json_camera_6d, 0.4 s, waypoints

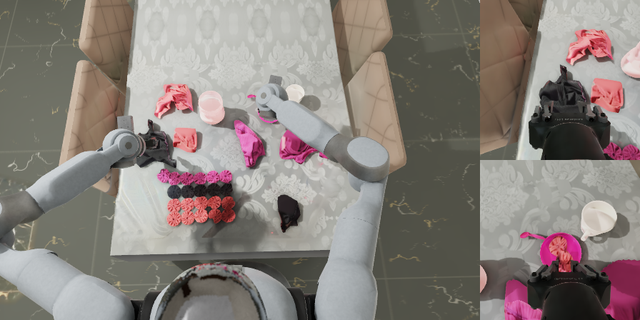R 120 -180 1339, 9 1 100, 97 22 -9, 24. L -334 -61 1240, -3 -9 100, 99 -10 2, 54. Camera 1236, -1 -34 -94
{"right": {"position": [0.120, -0.180, 1.339], "rotation": [0.216, -0.976, -0.010, 0.972, 0.216, -0.094], "gripper": 0.024}, "left": {"position": [-0.334, -0.061, 1.240], "rotation": [-0.095, -0.991, -0.092, 0.995, -0.098, 0.024], "gripper": 0.054}}

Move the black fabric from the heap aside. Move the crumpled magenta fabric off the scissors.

{"right": {"position": [0.122, -0.177, 1.350], "rotation": [0.216, -0.976, -0.008, 0.972, 0.215, -0.098], "gripper": 0.019}, "left": {"position": [-0.338, -0.054, 1.256], "rotation": [-0.095, -0.991, -0.093, 0.995, -0.098, 0.024], "gripper": 0.055}}
